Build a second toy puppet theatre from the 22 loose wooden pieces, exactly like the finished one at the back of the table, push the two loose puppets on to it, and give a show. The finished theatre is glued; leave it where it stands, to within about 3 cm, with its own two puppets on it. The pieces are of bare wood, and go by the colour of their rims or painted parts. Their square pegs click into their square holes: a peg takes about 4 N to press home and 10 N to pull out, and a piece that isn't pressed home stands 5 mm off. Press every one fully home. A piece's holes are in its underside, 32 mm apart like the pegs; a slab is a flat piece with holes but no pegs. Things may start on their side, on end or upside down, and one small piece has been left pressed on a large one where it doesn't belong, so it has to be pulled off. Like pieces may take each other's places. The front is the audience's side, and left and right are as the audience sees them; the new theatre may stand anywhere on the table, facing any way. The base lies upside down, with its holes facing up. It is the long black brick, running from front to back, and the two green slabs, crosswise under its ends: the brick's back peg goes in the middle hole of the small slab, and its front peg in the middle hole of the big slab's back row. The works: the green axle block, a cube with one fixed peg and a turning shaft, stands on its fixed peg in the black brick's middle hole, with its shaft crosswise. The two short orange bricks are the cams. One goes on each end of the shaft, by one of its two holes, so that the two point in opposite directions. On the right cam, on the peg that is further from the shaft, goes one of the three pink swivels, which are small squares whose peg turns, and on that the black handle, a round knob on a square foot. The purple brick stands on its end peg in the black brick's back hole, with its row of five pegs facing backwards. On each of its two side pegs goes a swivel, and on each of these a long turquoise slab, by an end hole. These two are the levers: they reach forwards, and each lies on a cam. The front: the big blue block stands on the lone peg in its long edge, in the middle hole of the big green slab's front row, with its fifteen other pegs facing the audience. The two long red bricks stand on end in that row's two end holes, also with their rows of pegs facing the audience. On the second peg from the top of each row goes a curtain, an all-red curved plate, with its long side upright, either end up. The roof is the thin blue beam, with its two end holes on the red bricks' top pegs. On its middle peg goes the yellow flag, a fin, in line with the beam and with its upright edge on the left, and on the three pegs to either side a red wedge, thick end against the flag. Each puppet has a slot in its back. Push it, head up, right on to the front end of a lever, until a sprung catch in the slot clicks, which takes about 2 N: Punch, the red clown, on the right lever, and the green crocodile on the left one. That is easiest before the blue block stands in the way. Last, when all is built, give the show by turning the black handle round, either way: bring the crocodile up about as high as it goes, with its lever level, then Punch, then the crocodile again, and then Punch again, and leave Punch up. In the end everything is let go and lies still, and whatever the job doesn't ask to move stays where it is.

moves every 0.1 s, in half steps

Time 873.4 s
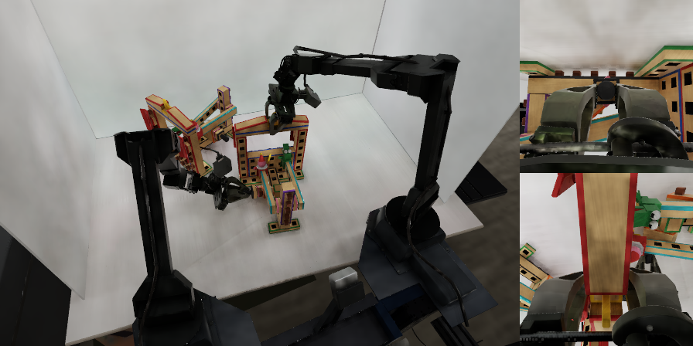C549 R508654426476597498483498599031 L490695397585550515483500598017

L497452518
L500456506
L502458496
L503462485
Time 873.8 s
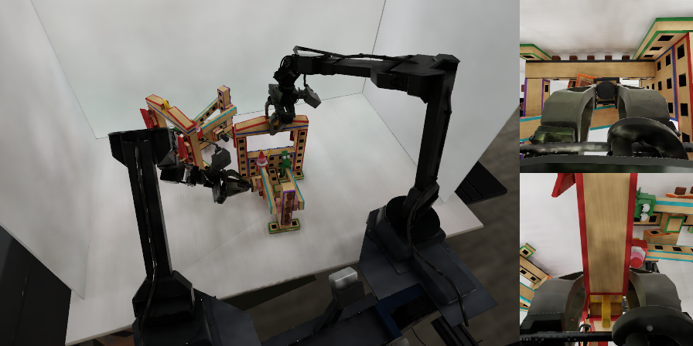C549 R508654426476597498483498599031 L490687398585550516483498598017

L503468479
L503476473
L505482469
L503490473
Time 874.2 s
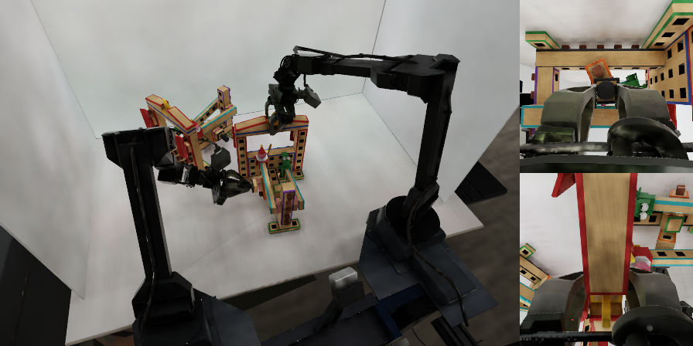C549 R508654426476597498483498599031 L491683393585550516483498598017

L504498480
L502500490
hold
hold
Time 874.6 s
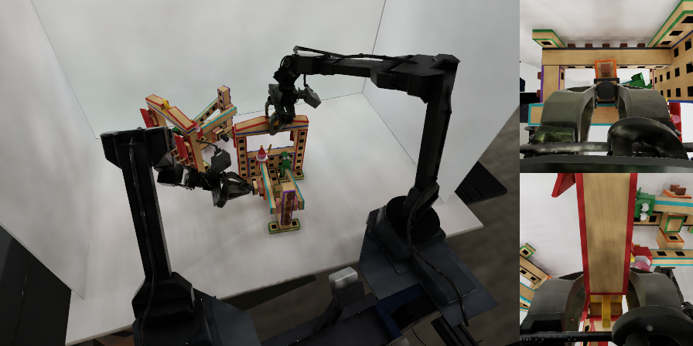C549 R508654426476597498483498599031 L491682391585550516483499598017

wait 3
L500498500
hold
hold
R501500502500500500514 L502500499500500500514
R500500500500500500514 L500498500500500500513
R500500500500500500512 L500498500500500500511
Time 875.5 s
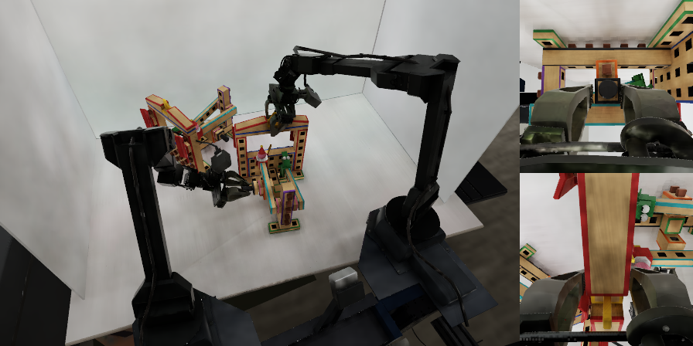C549 R508654426476597498483498599043 L491682391585550516482499598028

hold
hold
hold
R506484498497500500500 L480490499499498498500
R514468498496502498500 L461478497
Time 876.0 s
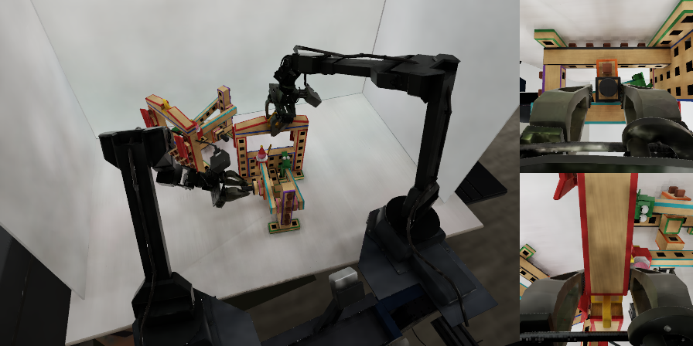C549 R508653426476597497483498599044 L490682391585550516483498598029

R520450499 L442466491497498497500
R518438503 L436458487
R517436501 L448430489499502496521
R517436501499500498500 L464404492500504497521
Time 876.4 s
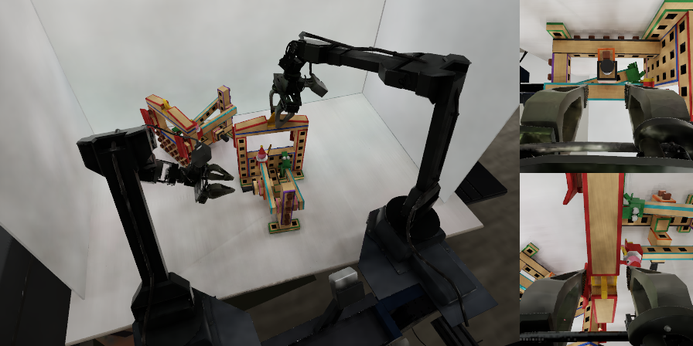C549 R512643426477597496483500599044 L479672389586548516482500598044

R513424502500500500518 L483392496502504499529
R510414502500502500518 L493388501503504500519
R501420504504502502516 L495412504503502503510
R494434508505502503508 L494436508502500506500
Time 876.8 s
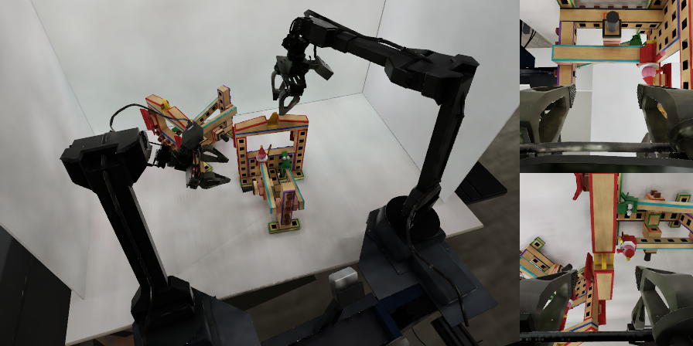C549 R513630426477597496483500599066 L478655388586548515483500599067

R494460505 L494466508
R497480503 L495484510
R499492498 L496494511
R499494498 L496496511
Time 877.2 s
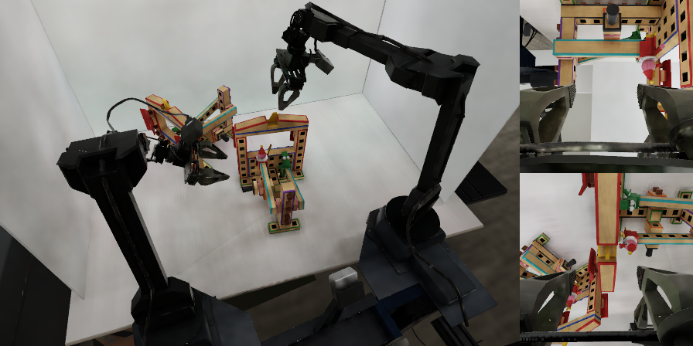C549 R512627427476597497483499599068 L477652388586550515483500599067

R499494498 L496496511
R499496498 L498498507
R499496498 L500500506
hold
